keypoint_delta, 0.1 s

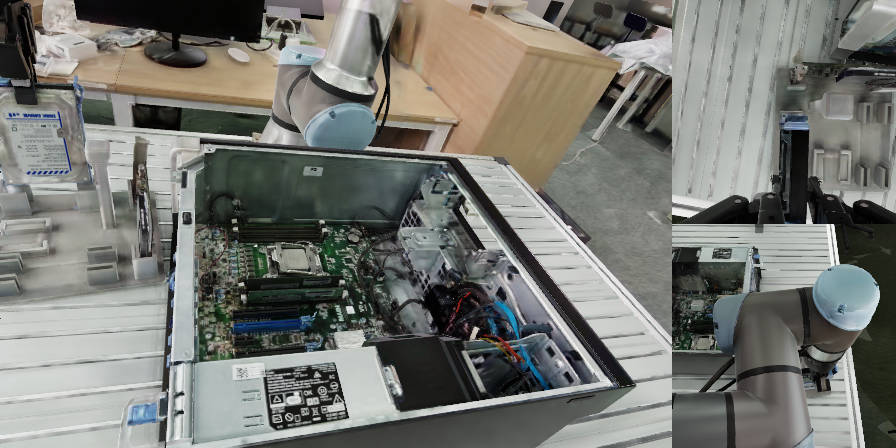R -333 292 508, 0 100 0, 37 0 -93, 23. Camera 491, 15 63 76, 97 -23 0

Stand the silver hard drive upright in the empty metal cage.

R500438500508500479492500521
